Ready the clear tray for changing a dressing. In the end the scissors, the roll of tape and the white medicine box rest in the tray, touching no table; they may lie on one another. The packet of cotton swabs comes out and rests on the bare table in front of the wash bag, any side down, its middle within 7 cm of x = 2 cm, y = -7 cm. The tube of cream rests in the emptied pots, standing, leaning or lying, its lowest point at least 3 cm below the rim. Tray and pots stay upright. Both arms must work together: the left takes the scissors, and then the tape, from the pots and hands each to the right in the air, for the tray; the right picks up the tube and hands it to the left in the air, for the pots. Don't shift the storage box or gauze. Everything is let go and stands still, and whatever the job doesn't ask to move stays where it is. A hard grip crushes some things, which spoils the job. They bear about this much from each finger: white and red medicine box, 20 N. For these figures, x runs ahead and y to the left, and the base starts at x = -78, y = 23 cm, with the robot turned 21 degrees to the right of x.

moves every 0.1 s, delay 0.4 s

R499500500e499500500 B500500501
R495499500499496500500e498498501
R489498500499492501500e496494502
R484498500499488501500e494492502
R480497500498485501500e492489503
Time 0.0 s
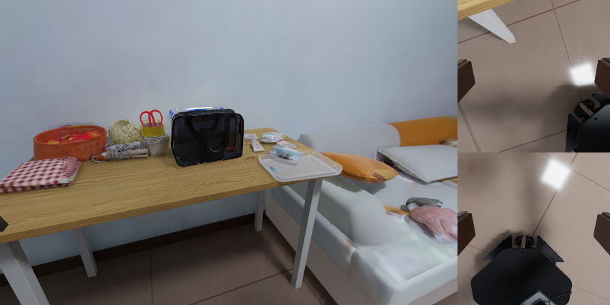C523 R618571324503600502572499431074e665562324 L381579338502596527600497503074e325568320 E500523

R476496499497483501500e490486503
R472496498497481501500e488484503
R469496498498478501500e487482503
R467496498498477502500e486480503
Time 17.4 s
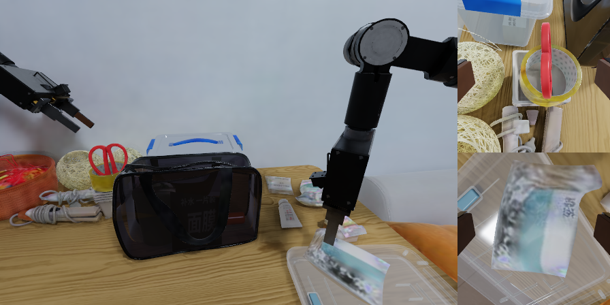C524 R547572327499600499557501582074e629508311 L410541381571570502519484403064e332530312 E500523

R505509497 L505509498497501499500
R506511496 L506511498496501498500
R506512496 L507511498496501498500
R506512496 L507511497496501499500
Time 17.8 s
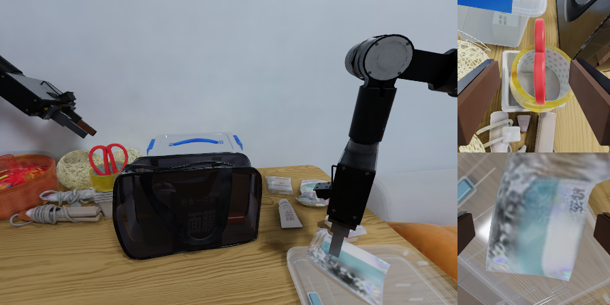C524 R549576326500600499556500583074e631509311 L412545380573568497517478404042e331533313 E500523

R505509497 L505509498497501499500e502512507
R503508498 L505507499e501513506
R501509499 L507508499
R501509499 L507508498
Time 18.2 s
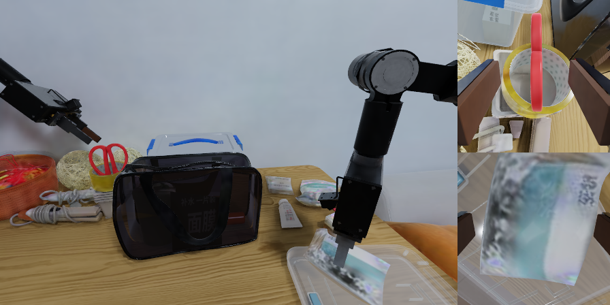C524 R552581324500600499556500583074e634511312 L415549379575566493515472405041e332535314 E500523

R501507500 L506507499
R501506500 L505506499
R501506499 L505506499
R501505500 L503505499
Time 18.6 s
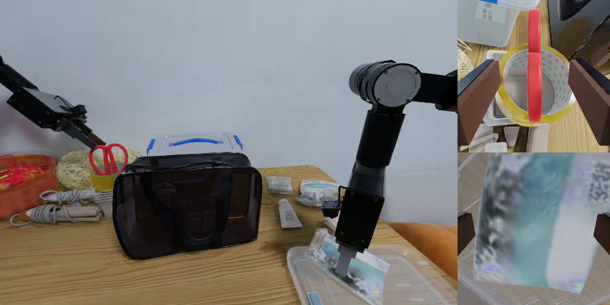C524 R553584323500600499556500583074e635512312 L418552378575565491514470406041e332539316 E500523

R500505500 L503504499
R500505500 L503504500
R501504500 L503504500
R501504499 L503504499
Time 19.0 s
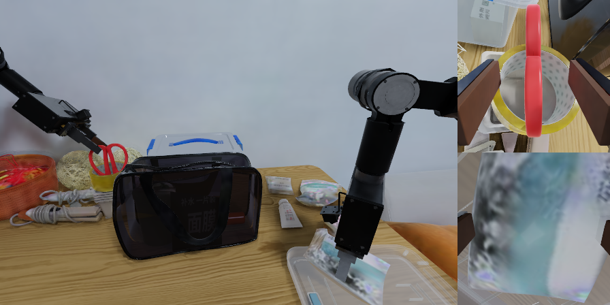C524 R553587323500600499556500583074e636513313 L420555378575565491514470406041e331540316 E500523

R501504499 L503503499
R500504500 L502503500
R500503500 L502503500
R501503500 L502503500
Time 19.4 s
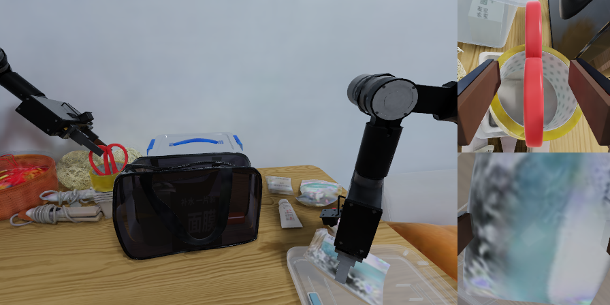C524 R553589323500600499556500583074e636513313 L421556377575565491514470406041e331541316 E500523

R501503500 L502502500e501506503
R500502500 L502502499e501506503
R500502500 L502503499
R500502500 L501502500
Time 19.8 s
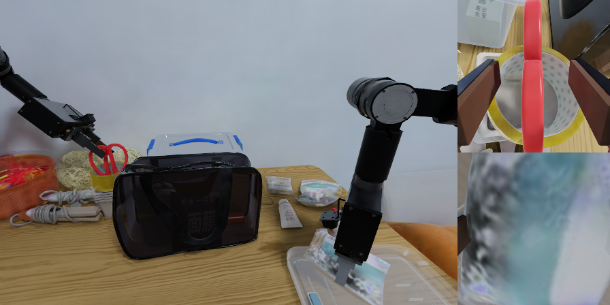C524 R553590323500600499556500583074e636514313 L422557377575565491514470406041e331542316 E500523

R500502500 L501502500
R501503500 L502502500
R501503500 L502502500
R500502500 L501502500
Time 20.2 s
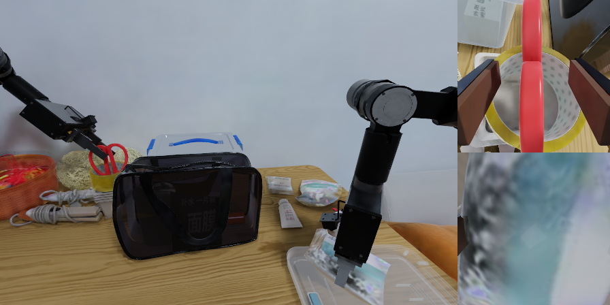C524 R553591323500600499556500583074e636514314 L423558377575565491514470406041e331543317 E500523

R500502500 L501503500
R500503500 L502503499
R500502500 L501502499
hold
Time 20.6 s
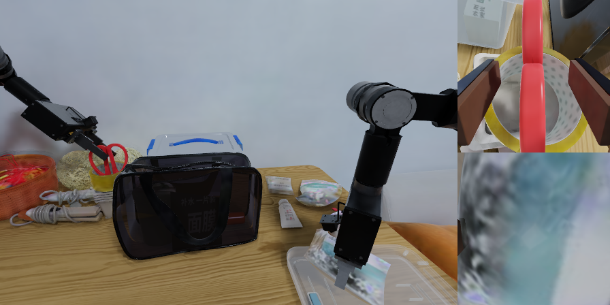C524 R553591323500600499556500583074e636515314 L424559377575565491514470406041e331543317 E500523

hold
hold
hold
R500501500500500500460 L500500500500500500460
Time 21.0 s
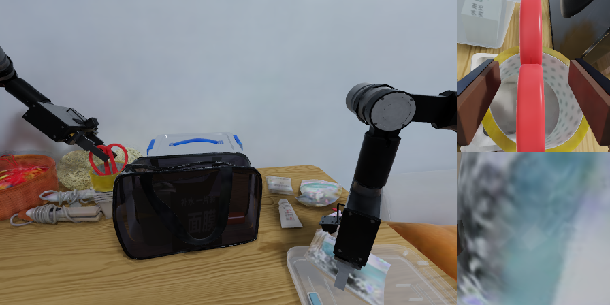C524 R553592323500600499556500583074e636515314 L424559377575565491514470406041e331544317 E500523

R500501500500500500460 L500500500500500500460
R500500500500500500460 L500500500500500500482
R500500500500500500460
R500500500500499500460
R500500500
R500493500 L500489504
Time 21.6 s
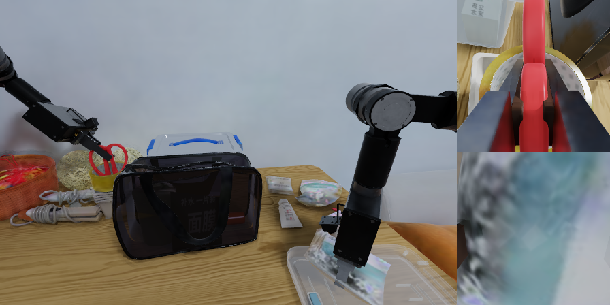C524 R553592323500600499556500583066e636515314 L424559377575565491514470406006e331544317 E500523

R500485500 L499478507
R500473500 L500462502506500502496
R499466499 L500451496512500504496
R495465494 L501446491515499504496
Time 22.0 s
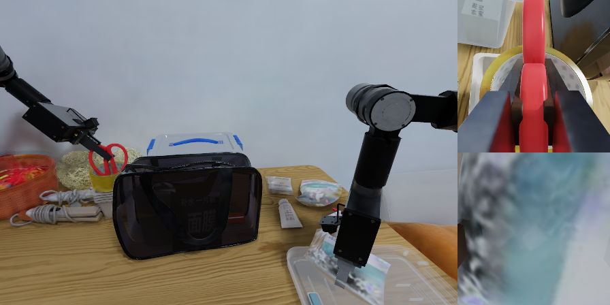C524 R553592323500600499556500583066e636514314 L424559377575565491514470406006e331543317 E500523

R493465490 L502446488517499505496
R492466489 L505448485511498504496
R492466489 L509449482504496502496
R492466488 L512451479498494500496
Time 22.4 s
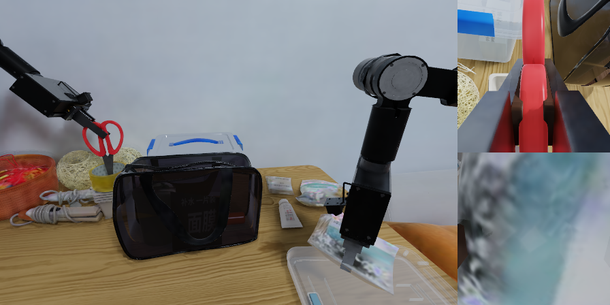C524 R553580322500600499556500583065e635510311 L424542377573569499516481403006e335533316 E500523

R492466488 L515452477493493499496
R495481494 L509473487496496500496
R498495499 L503493497
hold
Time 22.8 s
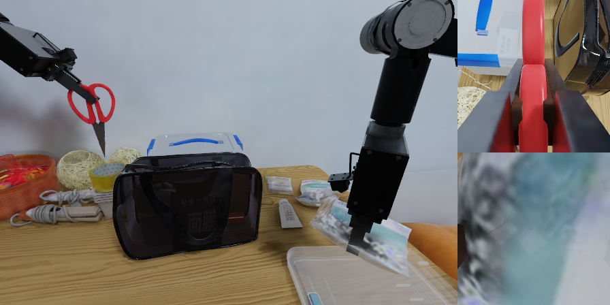C524 R550565317500600499556500583065e632504307 L426520370569571510521493403006e338520310 E500523

hold
hold
R489505500500497500490e490500502
R461519500500490500490e465503510
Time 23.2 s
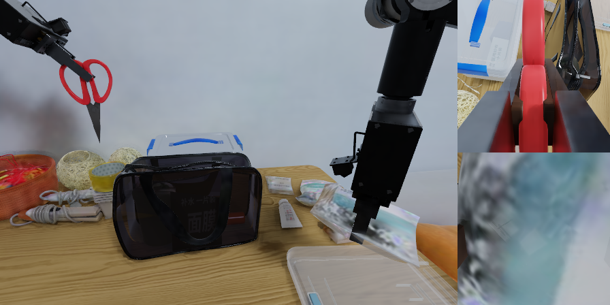C524 R549559316500600499556500583065e628501305 L430510366569572510526489404006e343513308 E500523

R431537498500481499490e436508517
R413551490500475499490e417515516
R412557481500475500490e415520511
R426552477499478500490e427521504
R454535482499485500490e453515500
R483514492500494500490e482507500
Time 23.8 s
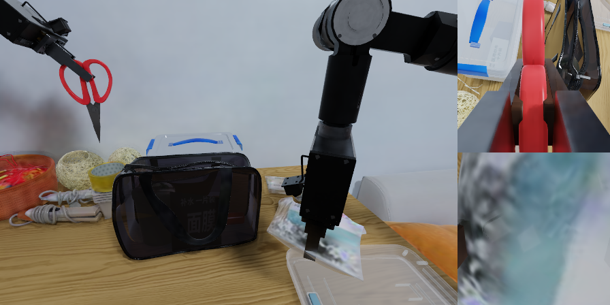C524 R528569315500600500537500593065e611503309 L430510366569572510526489404006e343513308 E500523

R497503499
R500500500
hold
hold
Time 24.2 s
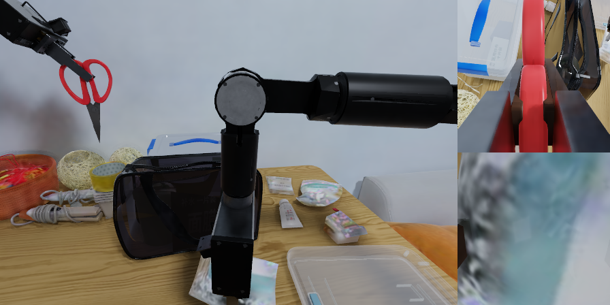C524 R502587309500600499511501599065e586509312 L429510366569572511526489404006e343513308 E500523

R500502503
R499503506
R499503506
R499503505
R499503505500499499490
R499502504
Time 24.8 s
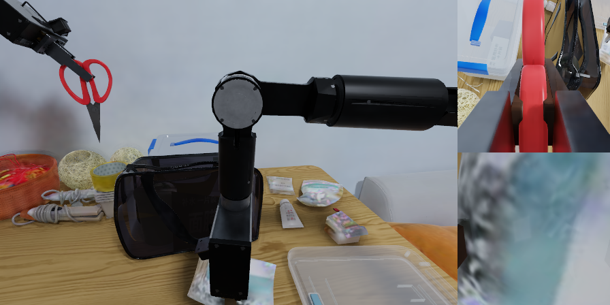C524 R501587309500600500511501599065e584510312 L429510366569572510526489404006e342513307 E500523

R500503502
R500504500
R500504500
R500504500
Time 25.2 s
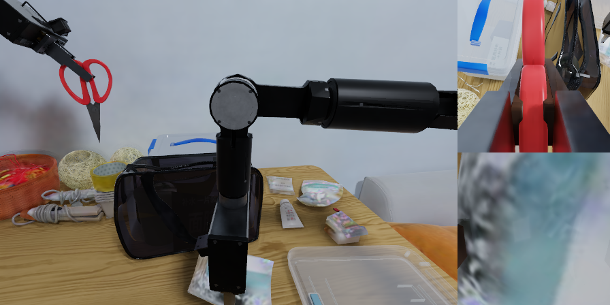C524 R500588311500600500510500599065e584511313 L429510366569572510526489404006e342513307 E500523

R500503500e501506505
R501503500e501507505
R500503499
R500502500
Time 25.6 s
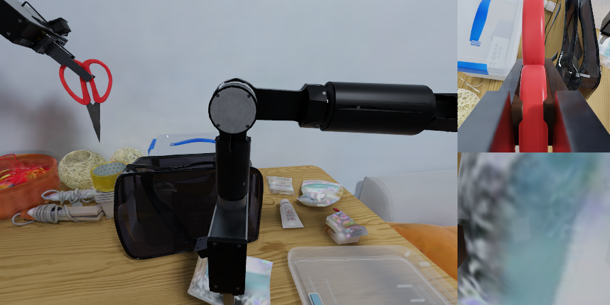C524 R500590311500600500510500600065e583512313 L429510366569572510526489404006e342513307 E500523

R500502500
R500503500
R500503500
R500503500
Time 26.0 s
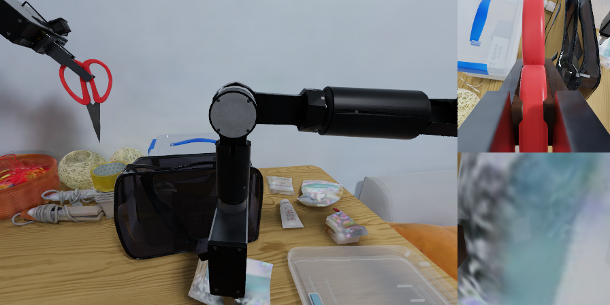C524 R500591311501600500510500600065e583514314 L429510366569572510526489404006e342513307 E500523

R500503500
R500503500
R500503500
R500502500
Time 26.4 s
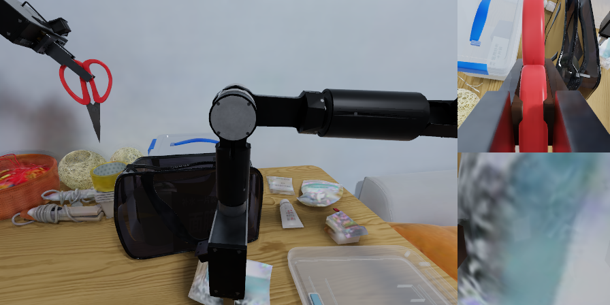C524 R500592311500600500510500600065e583514315 L429510366569572510526489404006e342513307 E500523

hold
Re501505503
Re501505503
hold
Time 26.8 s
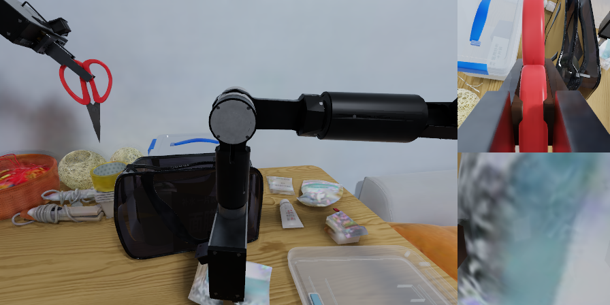C524 R500593311500600500510500600065e583515315 L429510366569572510526489404006e342513307 E500523

hold
hold
R501500500500500500514
R500500500500500500510
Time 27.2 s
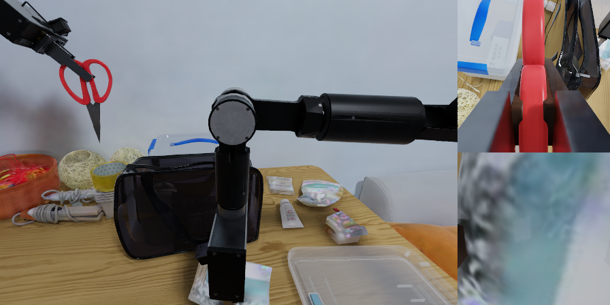C524 R500593311501600500510500600065e583515316 L429510366569572510526489404006e342513307 E500523

R500501500500500500506
hold
hold
hold
hold
